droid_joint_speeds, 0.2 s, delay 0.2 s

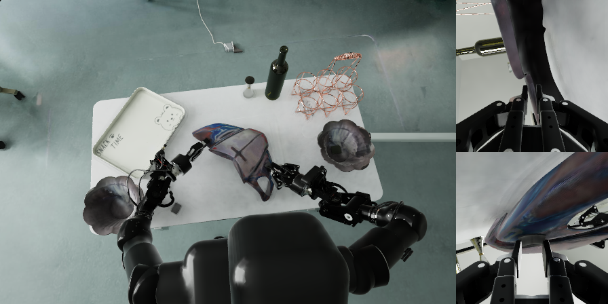R joints 29 -41 5 89 -106 -25 2, 351 -136 74, 65 66 -39, -58 75 31, 26. L joints -28 11 -45 -40 70 -26 -34, 477 119 76, 67 -71 -19, -3 23 -97, 14. Camera 74 49 1166, 31 -1 -95, -8 -100 -1

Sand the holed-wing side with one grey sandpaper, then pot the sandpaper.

[0.05, 0.00, -0.06, 0.02, -0.20, 0.00, 0.01, 1.00, 0.01, 0.01, -0.01, -0.04, -0.03, -0.01, 0.06, 1.00]
